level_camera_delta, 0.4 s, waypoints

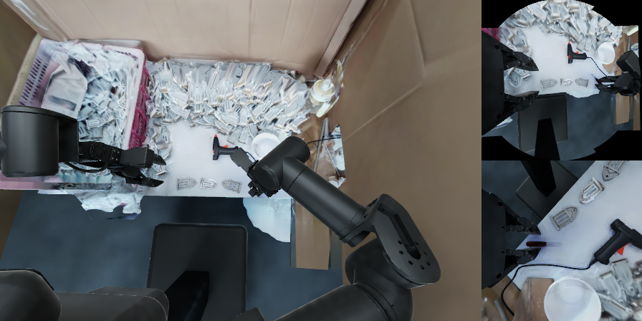R 74 786 104, 0 100 0, 74 0 67, 36. L -265 670 136, 37 93 -1, -5 1 -100, 56. Camera 802, 0 97 26, 100 0 0

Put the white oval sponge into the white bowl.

R503465502500500499501 L500500500500500500501
